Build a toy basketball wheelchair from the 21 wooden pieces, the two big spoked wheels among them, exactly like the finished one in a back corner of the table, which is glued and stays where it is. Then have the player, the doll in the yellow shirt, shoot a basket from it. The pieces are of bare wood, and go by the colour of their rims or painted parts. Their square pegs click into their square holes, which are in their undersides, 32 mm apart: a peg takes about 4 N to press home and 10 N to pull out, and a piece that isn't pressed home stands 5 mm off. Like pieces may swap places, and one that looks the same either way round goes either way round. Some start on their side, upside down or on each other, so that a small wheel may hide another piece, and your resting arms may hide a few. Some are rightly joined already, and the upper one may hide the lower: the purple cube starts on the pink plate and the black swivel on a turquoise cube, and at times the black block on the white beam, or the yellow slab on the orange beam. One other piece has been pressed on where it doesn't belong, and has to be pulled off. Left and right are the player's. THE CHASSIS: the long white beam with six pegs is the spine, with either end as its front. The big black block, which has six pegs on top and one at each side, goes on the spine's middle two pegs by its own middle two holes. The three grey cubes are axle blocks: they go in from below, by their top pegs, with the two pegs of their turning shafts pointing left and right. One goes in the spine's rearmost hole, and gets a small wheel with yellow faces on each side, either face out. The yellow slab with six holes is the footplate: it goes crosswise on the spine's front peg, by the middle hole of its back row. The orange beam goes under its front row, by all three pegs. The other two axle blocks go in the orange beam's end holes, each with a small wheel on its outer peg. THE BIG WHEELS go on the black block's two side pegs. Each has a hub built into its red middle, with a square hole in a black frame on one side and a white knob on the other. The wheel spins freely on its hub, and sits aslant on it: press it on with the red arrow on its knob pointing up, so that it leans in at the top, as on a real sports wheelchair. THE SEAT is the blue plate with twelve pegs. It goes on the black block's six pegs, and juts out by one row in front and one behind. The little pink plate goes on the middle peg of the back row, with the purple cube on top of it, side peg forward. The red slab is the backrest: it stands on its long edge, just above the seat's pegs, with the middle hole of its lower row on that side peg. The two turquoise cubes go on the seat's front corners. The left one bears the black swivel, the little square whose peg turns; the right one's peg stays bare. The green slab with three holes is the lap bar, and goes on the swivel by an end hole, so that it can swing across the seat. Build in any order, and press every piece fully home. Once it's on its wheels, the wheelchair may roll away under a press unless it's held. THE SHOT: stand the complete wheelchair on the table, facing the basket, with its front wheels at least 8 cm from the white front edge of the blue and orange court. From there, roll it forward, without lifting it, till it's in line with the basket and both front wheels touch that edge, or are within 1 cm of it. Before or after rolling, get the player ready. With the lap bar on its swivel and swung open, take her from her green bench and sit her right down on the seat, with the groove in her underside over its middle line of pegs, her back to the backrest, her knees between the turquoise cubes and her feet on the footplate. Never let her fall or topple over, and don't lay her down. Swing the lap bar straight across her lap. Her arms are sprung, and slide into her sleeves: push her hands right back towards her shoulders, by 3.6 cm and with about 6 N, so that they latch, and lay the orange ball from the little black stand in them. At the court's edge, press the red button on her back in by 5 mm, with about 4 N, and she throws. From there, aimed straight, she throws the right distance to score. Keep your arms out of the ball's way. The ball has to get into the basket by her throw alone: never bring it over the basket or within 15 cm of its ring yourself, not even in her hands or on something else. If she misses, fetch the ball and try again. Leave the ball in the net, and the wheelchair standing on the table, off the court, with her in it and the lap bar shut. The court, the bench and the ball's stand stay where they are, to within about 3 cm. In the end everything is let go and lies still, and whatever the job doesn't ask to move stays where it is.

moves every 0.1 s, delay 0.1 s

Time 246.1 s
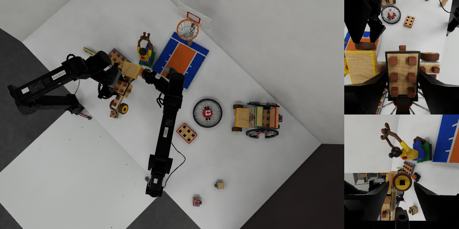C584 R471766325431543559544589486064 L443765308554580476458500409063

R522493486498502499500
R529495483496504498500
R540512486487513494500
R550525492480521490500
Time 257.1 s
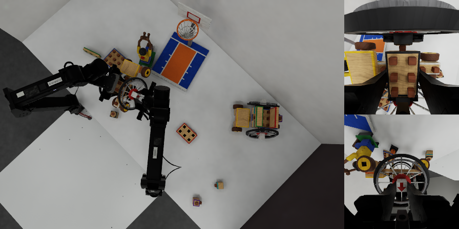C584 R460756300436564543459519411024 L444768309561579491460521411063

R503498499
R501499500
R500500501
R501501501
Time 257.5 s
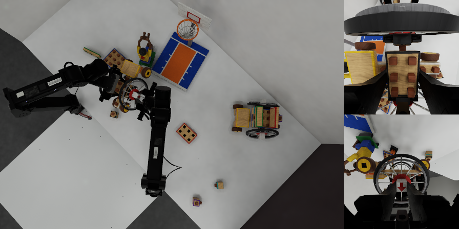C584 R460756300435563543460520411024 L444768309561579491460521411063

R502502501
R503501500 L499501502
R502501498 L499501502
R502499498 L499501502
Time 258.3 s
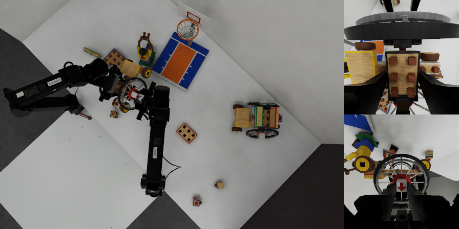C584 R459756300435563543460520410024 L444767309561579491459521411063

R505500502
R503500500
R501500499
hold
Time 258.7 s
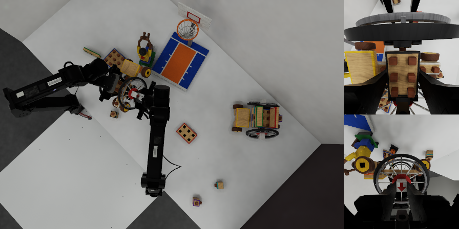C584 R459757300435563543460520410024 L444768309561579491460521411063

R501499499
R502499499
R502499498
R502499498
R502499498
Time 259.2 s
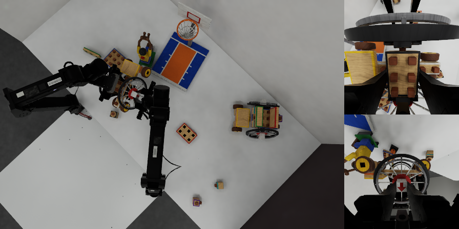C584 R459757300435563543460520410024 L443768309561579491460521411063

R502499499
R502499499
hold
hold
hold
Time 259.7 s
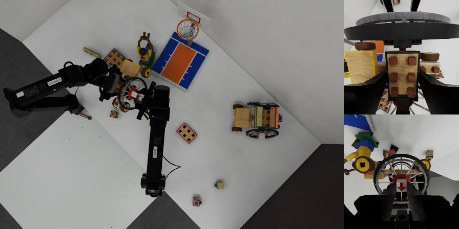C584 R459756300435563543460520411024 L444768309561579491460521411063

hold
R498502500498501500490 L503497500501500498490
R495504501 L507493499501501496490
R493506502498500499490 L509490500502501495490
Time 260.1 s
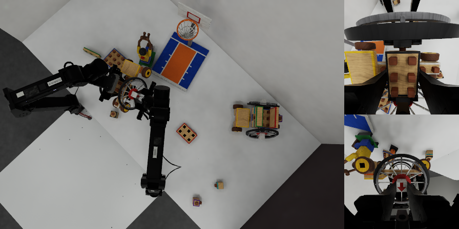C584 R459756300436563543459519411024 L444768309561579491459522411063

R491507502 L512487499501502493490
R489508502499498500490 L516483498501502491490
R488509502498497501490 L518479498501503489490
R489509501498497501490 L517479497501503489490
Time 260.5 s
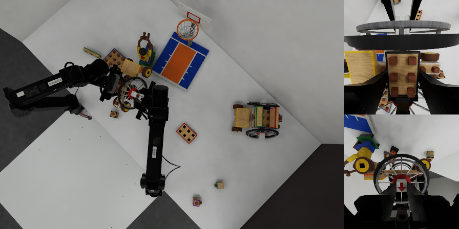C584 R459757301437565544459520411024 L444768310561579493460523411063

R488508500498497502490 L517479496500504489490
R488507499498497502490 L517479496500504488490
R488507499498497502490 L517479496500504488490
R488507499497497502490 L517479495500504488490
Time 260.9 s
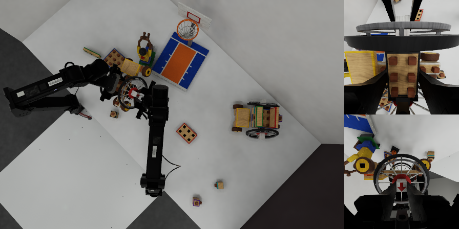C584 R459757301438565544459521411024 L444768310561579494461523411063

R488508498497497502490 L517479495500504488490
R491506498498498502490 L513483495500504491490
R494504497498498502490 L510487495499503493490
R495503497498498502490 L507490496499503494490
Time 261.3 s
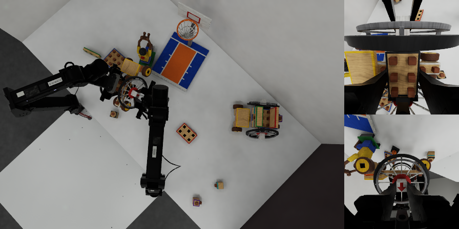C584 R459757301438564544459521411024 L444768310561579494461523411063

R496502497 L505492496498502495490
R498502497 L503494496498502497490
R499502497499499500490 L501497497498501498490
R500501498 L499500498498501500490
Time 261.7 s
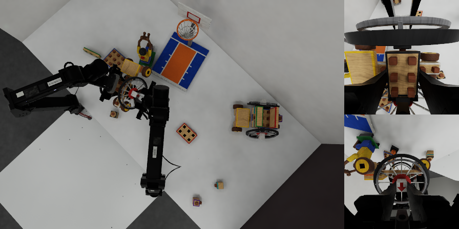C584 R459756300436564543459519411024 L444767309561579493460523411063

R501500499 L498501498
L499501499
hold
hold
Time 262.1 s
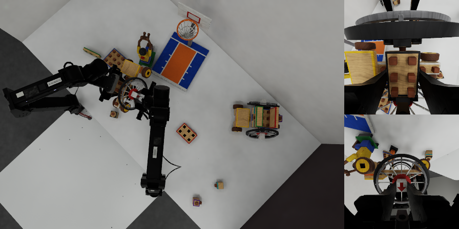C584 R459756300436564542459519411024 L444767309562578491459522411063

hold
hold
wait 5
R500500500501501500490
R500500499502502499490
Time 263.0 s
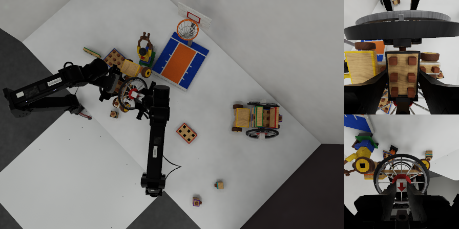C584 R459756300436564543460519411024 L444768309561578491460522411063

R497502500501501499490 L504495499500501498490
R494504501 L508490498501501496490
R491506502498499500490 L512486498501502493490
R489507502 L515482497501503491490
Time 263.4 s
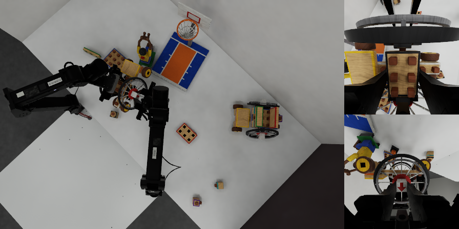C584 R459757300437564544459521411024 L444768309561579492460522411063

R490507501 L515481496500503490490
R490507500 L517479496500504489490
R489508499498498501490 L519477495500504488490
R487509499497498501490 L521475495500504486490
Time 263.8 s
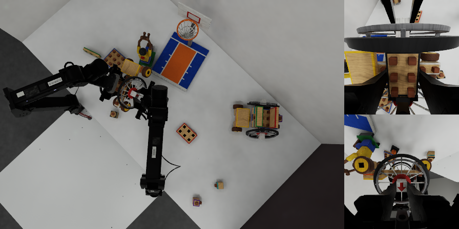C584 R458757301437564544459521411024 L444768310561579493460523411063

R486509499497498501490 L522473494500505485490
R487509499496496501490 L522473494500505485490
R486509499495494502490 L522473493500505486490
R486509497497495503490 L522473492499506486490
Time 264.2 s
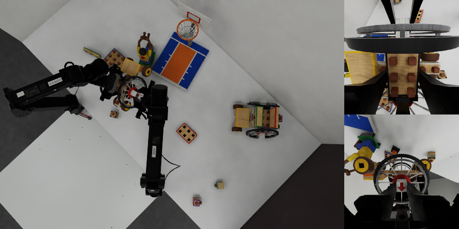C584 R458757302438565544460522411024 L444768311561579494461524411063

R486509495498497505490 L522473490499507485490
R486508495499499505490 L521472490499507485490
R485507496499501503490 L522472491499506485490
R485506497497500500490 L522472491498506485490
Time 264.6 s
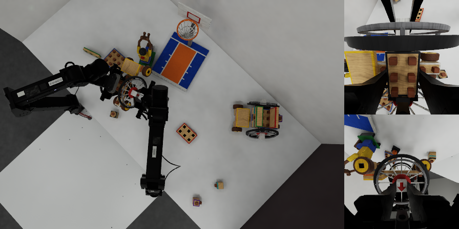C584 R458758302438563546458523412024 L444768311560580494460524412063

R486506497495499499490 L521471491498505485490
R486506497494497499490 L521472490498505485490
R486506497494495500490 L521472490498506485490
R486507497495494503490 L522473491498506485490
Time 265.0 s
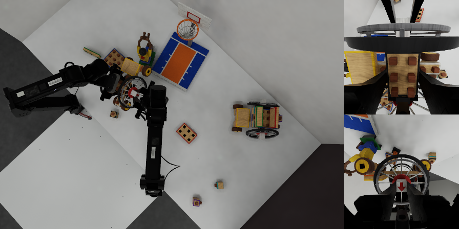C584 R458758302440566545458523412024 L444768311561579495460525412063

R486508497496493505490 L522473491498506485490
R486508496497495505490 L522473490498506485490
R485507495498498504490 L522473490498506485490
R485507495498498504490 L522472490498507485490
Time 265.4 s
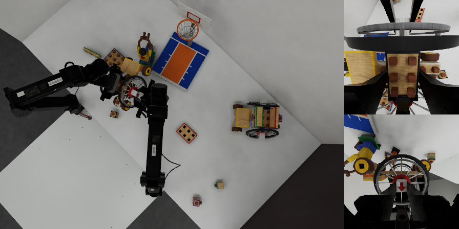C584 R459758302439566544459522411024 L444768311561579495461524411063

R485507496497498503490 L522472490498507485490
R485506497497497503490 L521472490498506485490
R485506496497497503490 L521472490498506485490
R486506496497497503490 L521472490498506485490
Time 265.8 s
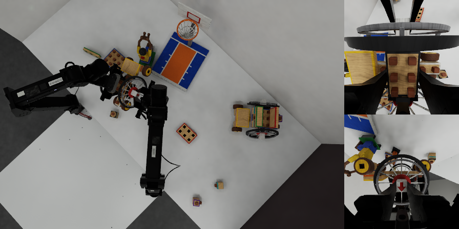C584 R458758302439565545458522412024 L444768311561579495460525412063

R485506496497497503490 L521472490498506485490
R485506497497497503490 L521472490498506485490
R485506497497497503490 L521472490498506485490
R489503496498497503490 L516478491497505488490
R492501495498498503490 L512482492497504490490
R493500495498498503490 L509485492497504492490
R495500495498498503490 L507489492497503494490
R496500496498498503490 L505492493496502495490
R498499496 L504494495497502497490
R499499497499499502490 L502496496497501498490
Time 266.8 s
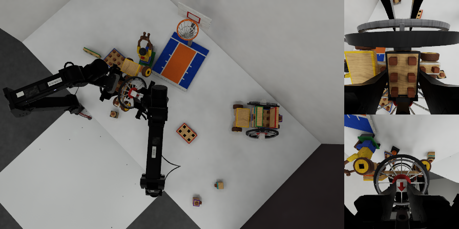C584 R458757301438565544459521411024 L444768310561579493460524411063

R500498497 L500498497498501499490
R501497497500500501490 L498500498498500501490
R500497498 L498501499
R500497498 L498500499
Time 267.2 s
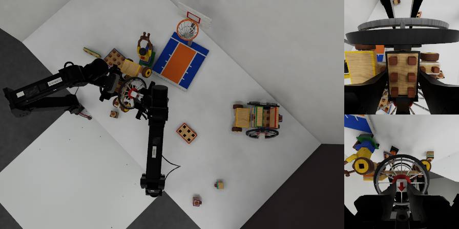C584 R458757301437565543459520411024 L444768309561579491459522411063

R500497498 L498500500
R500497498
R500496498
R500497498
R500497499
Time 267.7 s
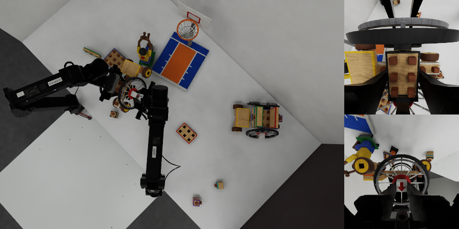C584 R458757301437565543459520411024 L444768309561578491459521411063

R500498499 L498501500
L498502501
L498502501
L498502501
L498502501
R500499500501500500514 L499502501
R500499500501500500513 L499502502
R500499501501500500510 L499501501
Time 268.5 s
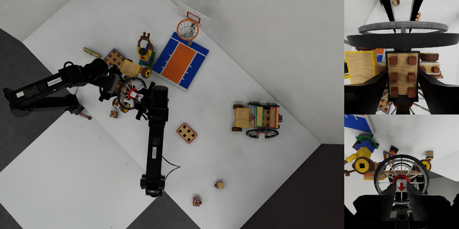C584 R460756300438564545458521412035 L443768309559580492460520411063

R497502501 L504497499
R497503501 L505496498500501497490
R498502501 L504497498500501497490
R503497497 L508500494498501500490
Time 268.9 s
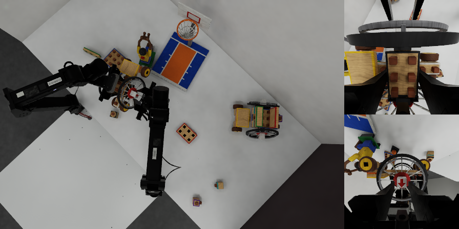C584 R459757300437564545458521412035 L443768309560579492460521411063

R509491493 L512503491497501504490
R521484490499502500500 L521509483496501510490
R529479487499503500500 L527513477496501515490
R546485492500508500500 L528519469497501518490
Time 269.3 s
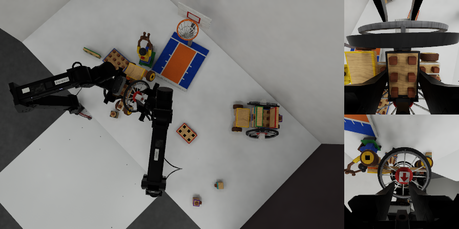C584 R466752298439565545456520412035 L452771303551585486455512411063

R560494496499513500500 L525522466498500519490
R569500496498517500500 L522523466502499518490
R571502494498518500500 L519524466504499517490
R569502490499518500500 L514526466505499516490
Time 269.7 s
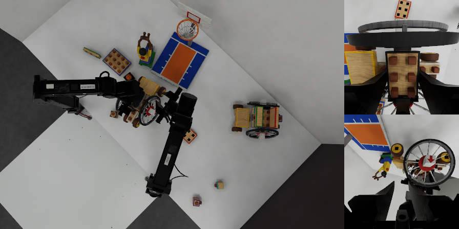C584 R489751297449566555441520422035 L462778289533593483451501413063

R565502487499517500500 L510526467506499515490
R544501489499512500500 L504524477507499511490
R524500493500507501500 L500522486506499508490
R508499497 L498519498505498505490
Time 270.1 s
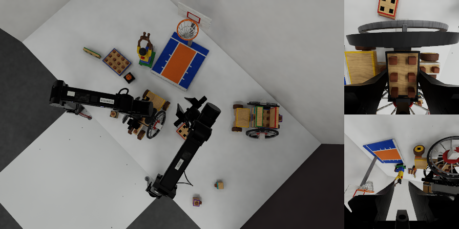C584 R511752293461567563426519435035 L467788275519597485449497414063

R503499498 L499517504505498503490
L497513506504499502490
R500498499 L495511506504499502490
R500498499 L495507506503500502490
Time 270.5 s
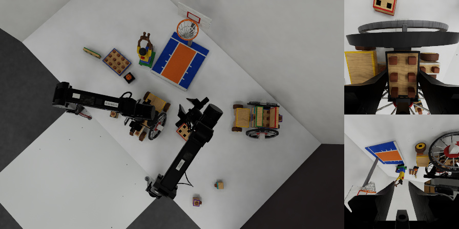C584 R513753292462567564425519436035 L467793274518598487450498413063

R499498500 L495504506503500502490
R499498500 L495503505503500502490
L494503505504500503490
L494502505504499503490
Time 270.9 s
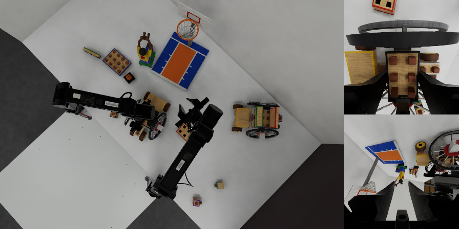C584 R513752292462567564425519436035 L468793274518597487450498413063

L494502506503500503490
L496502505503499502490
L498501503
L498501502
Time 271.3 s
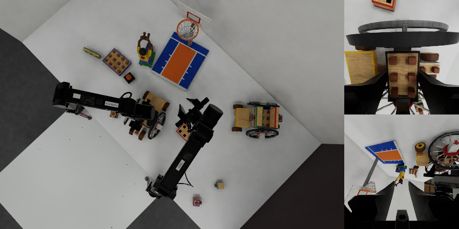C584 R513752292462566564425519436035 L467794276517598490451500413063

hold
hold
L499501500500500501514
hold
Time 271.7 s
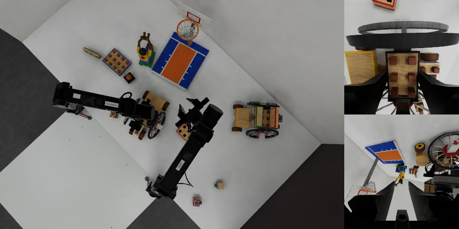C584 R513752292462566564425519436035 L467794276517598490451500413064

hold
L497503500500500501493
L498502500500500501491
L498502500500500501495
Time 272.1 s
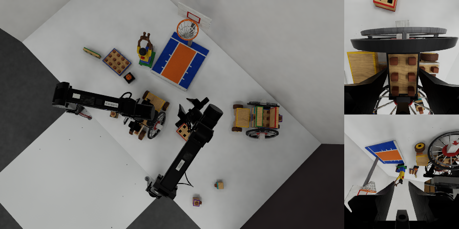C584 R512752292462566564425519436035 L467793276517598490451500413068

hold
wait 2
L498494501
L497486501
L497470502
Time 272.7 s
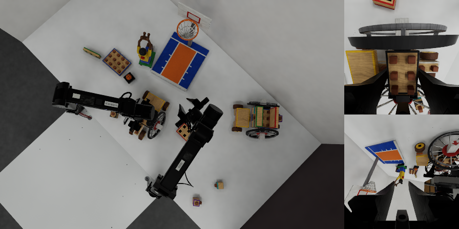C584 R512752292462566564425519436035 L466793276516598491451500413067

L497458503
L496451510500497500500
L495449517500495501500
L492468539500485501500
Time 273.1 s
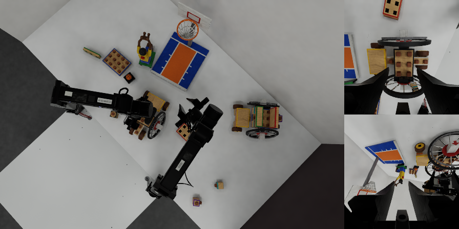C584 R512752292462566564425519436035 L466776278518598491453500412067

L490489558500476501500
L486501570500470500495
L484503571500469499495
L479503569501469498500
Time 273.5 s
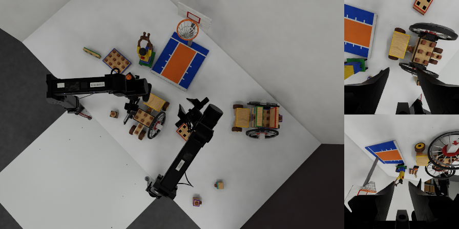C584 R512752292462566564425519436035 L460771304519598497488500401064

L475504568501468497500
L468504564501468497500
L464504562502467497500
L458504558502467497500
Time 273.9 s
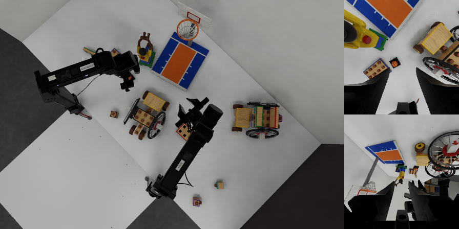C584 R512752292462566564425519436035 L450774327520598506526500403063

L453505556502466497500
L451509548502467498500
L451512542502469498500
L468529528502480498500
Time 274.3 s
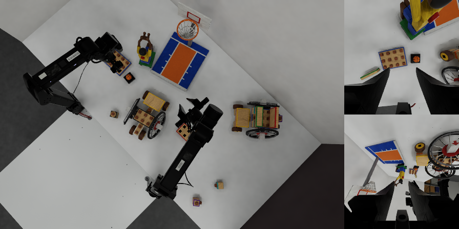C584 R512752292462566564425519436035 L428778348516597516569500427063

L484545517503489498500
L499539508502496498500
L504523508503498497500
L504508507503499498500
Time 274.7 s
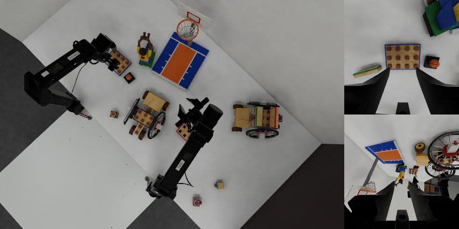C584 R512752292462566564425519436035 L424793352515597518575501434063

L502502504
L501499503
L501498503
L501498502
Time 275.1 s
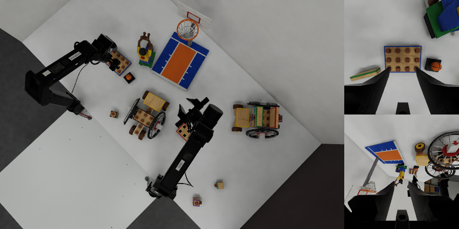C584 R512752292462566564425519436035 L424794352516597519575501434063

L501499502
L501499502
L500499502
L500499501
hold
L502513503
L505528505
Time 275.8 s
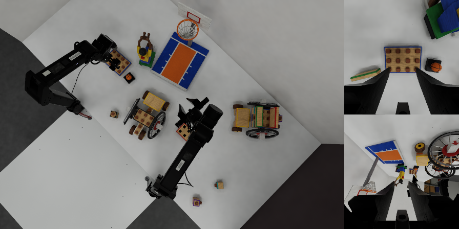C584 R512752292462566564425519436035 L424794353516597520576501434063

L505530505
L505521505
L504513504
L503511501
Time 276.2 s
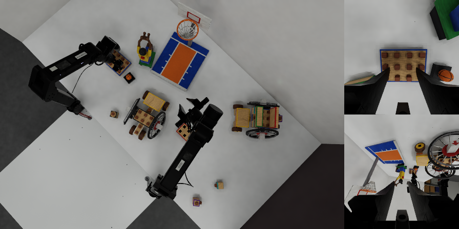C584 R512752292462566564425519436035 L426803354516597520576501435063

L501506500
L500503499
L500502499
L500502499
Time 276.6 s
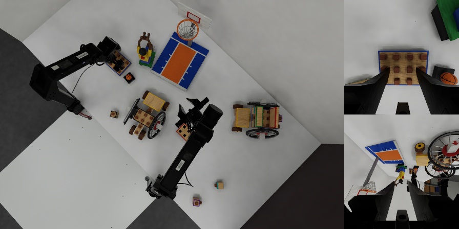C584 R512752292462566564425519436035 L426805355516597520576501435063

L500502499
L500502499
L500501499
L500501499
hold
L499501499500500500460
L500500500500500499460
L500500500500500499460
L500499500500500499460
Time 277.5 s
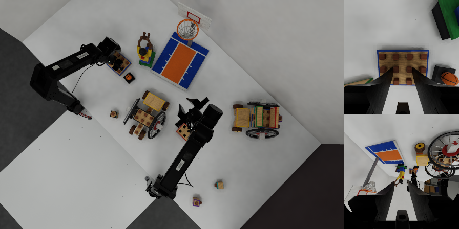C584 R512752292462566564425519436035 L426806355516597520576501434045

L500499501501500500460
L500499501500500500460
L501491500
L502483500
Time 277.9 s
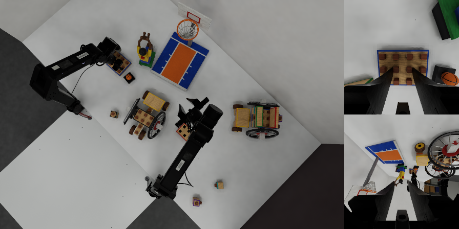C584 R512752292462566564425519436035 L426805355516597519576501435045

L512465499501504499490
L521452497502508499490
L528441490502512498490
L529439484501515499490
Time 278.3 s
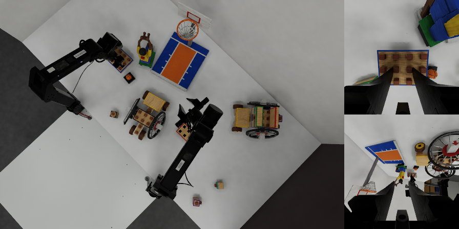C584 R512752292462566564425519436035 L434787355520596521570501429045

L525437476501516499490
L521438471501516499490
L520444463500518499490
L522450458501520499490
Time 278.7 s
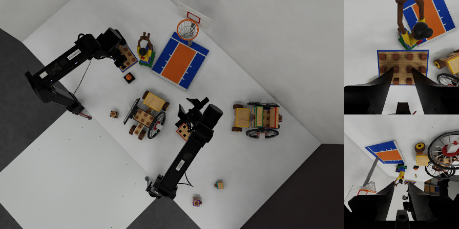C584 R512752292462566564425519436035 L444762345528594520553502415045

L528461450501525498490
L533469445502528496490
L533473440503530495490
L530472438503530494490
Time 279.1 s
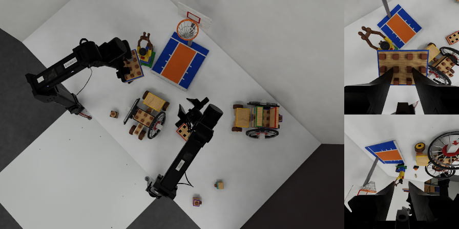C584 R512752292462566564425519436035 L457748325539591512521504402045

L524475436502530495490
L519481436502529496490
L513506439500527503490
L508527443500525509490
